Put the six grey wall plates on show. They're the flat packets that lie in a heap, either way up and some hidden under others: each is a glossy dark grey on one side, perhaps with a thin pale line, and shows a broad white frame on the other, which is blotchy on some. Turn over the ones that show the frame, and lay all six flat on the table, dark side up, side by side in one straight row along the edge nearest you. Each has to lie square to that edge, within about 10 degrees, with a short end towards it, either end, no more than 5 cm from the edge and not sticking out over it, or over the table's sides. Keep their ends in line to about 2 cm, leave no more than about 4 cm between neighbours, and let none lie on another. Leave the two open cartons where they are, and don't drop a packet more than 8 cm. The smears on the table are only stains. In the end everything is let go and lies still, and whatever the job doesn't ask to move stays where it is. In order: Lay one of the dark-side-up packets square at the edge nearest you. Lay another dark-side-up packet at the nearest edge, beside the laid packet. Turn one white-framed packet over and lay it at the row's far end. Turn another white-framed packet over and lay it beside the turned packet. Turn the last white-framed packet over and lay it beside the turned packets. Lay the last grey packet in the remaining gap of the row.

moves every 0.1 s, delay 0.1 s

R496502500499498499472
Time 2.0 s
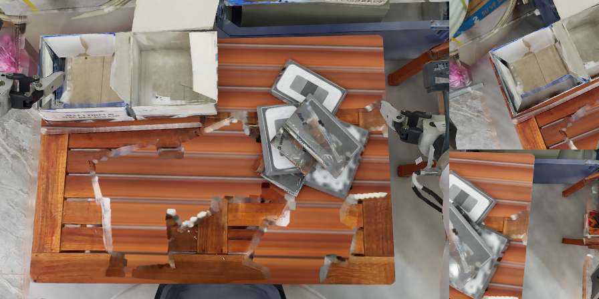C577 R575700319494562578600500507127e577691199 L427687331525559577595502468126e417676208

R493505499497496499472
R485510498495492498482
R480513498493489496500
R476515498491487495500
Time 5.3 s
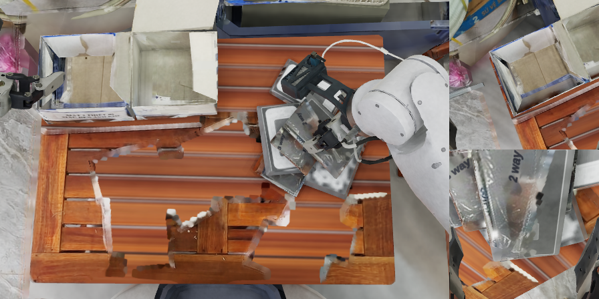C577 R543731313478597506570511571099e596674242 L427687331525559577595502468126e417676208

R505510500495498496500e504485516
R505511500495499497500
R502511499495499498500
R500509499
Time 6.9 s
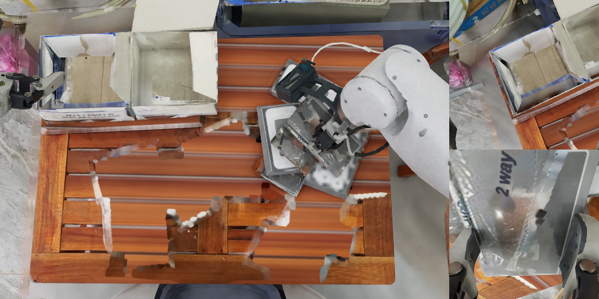C577 R545739312483598497569514571071e599664252 L427687331525559577595502468126e417676208

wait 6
R500494500
R500489500
R501478499
R503471498501502500490e516482505
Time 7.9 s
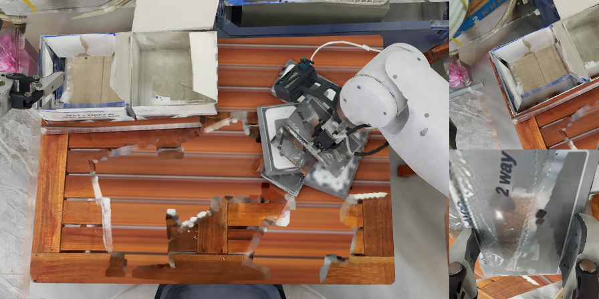C577 R544736312483598497569514571071e600663252 L427687331525559577595502468126e417676208

R505476491501507499490e521481501
R510484483500510496490
R511493473499514496490
R511498468499516496490
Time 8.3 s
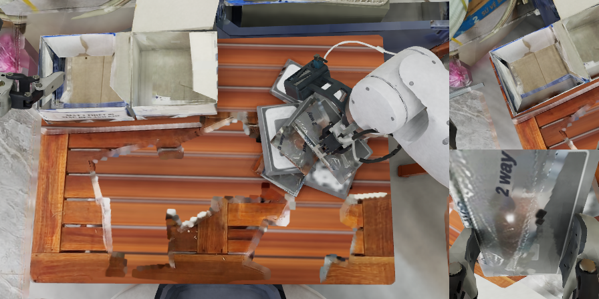C577 R546728307486599499579512561071e607658251 L427687331525559577595502468126e417676208

R512501465499516496490e523490486
R511500466499517496490e523486488
R514502467499516495490
R513504466499516496490
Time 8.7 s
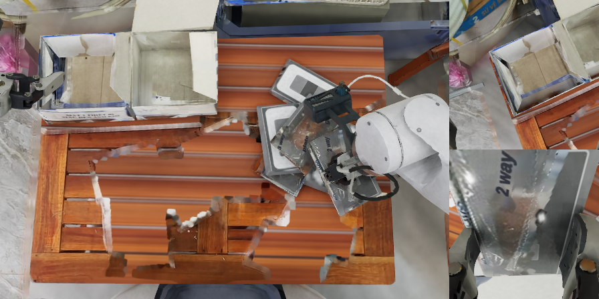C577 R551728293492600500592508537071e615656244 L427687331525559577595502468126e417676208

R507504478499509498490
R506508479499507498490
R510514474500512497490e511496488
R510515472499511498490e510496488
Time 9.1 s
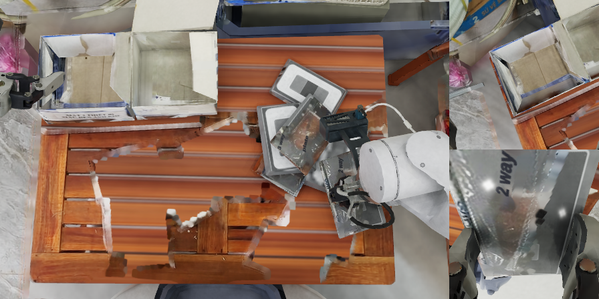C577 R554732282496600501598504518071e619655238 L427687331525559577595502468126e417676208

R510515474499509497490
R509515476499509497490
R507515476498508498490
R504509486499505499490
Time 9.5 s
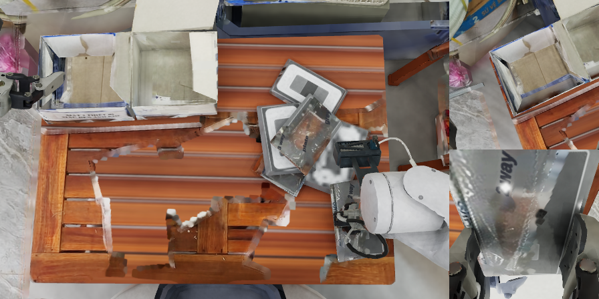C577 R557737273500600500600500506071e622656234 L427687331525559577595502468126e417676208

R503509491499503500490
R503511494500503500490
R504512493500503499490
R501507494
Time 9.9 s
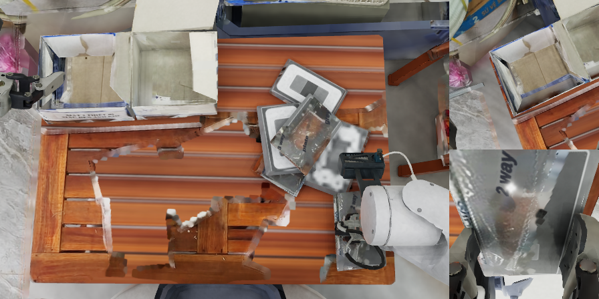C577 R558741270501600501600499501071e622658230 L427687331525559577595502468126e417676208

R499506496
R500506499
R500507500
R500507499
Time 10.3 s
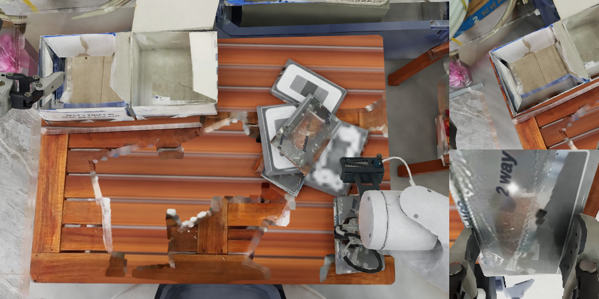C577 R558744269501600500600499500071e621661228 L427687331525559577595502468126e417676208

R500505499
R500504499
R500505500
R500503500
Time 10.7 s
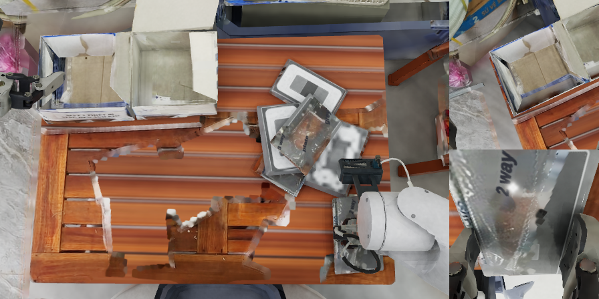C577 R558746269501600500600499500071e620662227 L427687331525559577595502468126e417676208

hold
hold
hold
R499500500499500500515
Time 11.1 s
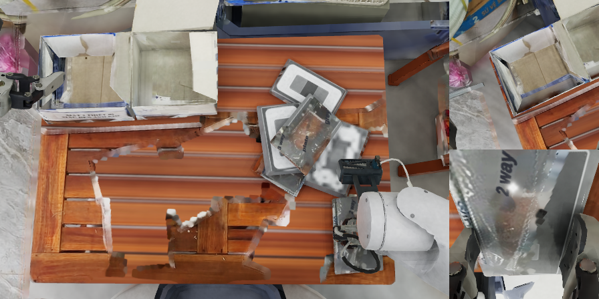C577 R558746269501600500600499500071e620662227 L427687331525559577595502468126e417676208

R499500500499500500515
R500500500500500500513
hold
hold
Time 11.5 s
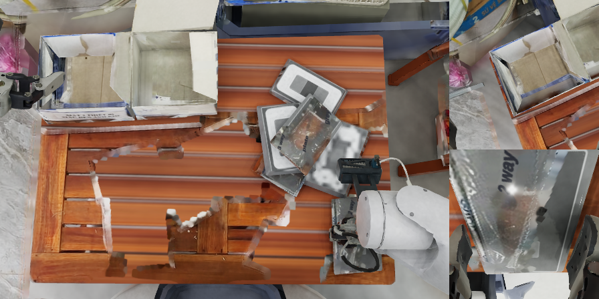C577 R558746269501600500600499500085e620662228 L427687331525559577595502468126e417676208

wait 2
R501494500
R500489500
R500478506499499501513
R500470510497498502513
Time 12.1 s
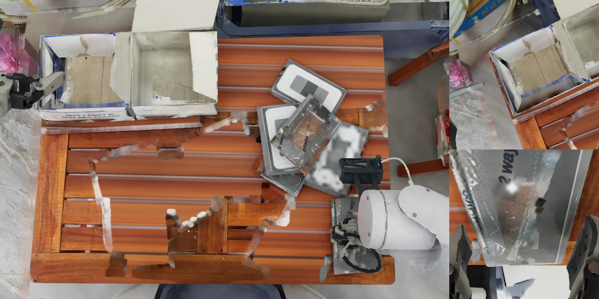C577 R558742268500600497600500500090e621660230 L427687331525559577595502468126e417676208

R501469524493496503508
R500472534489494505500
R502476540489495505500
R502479539489496505500
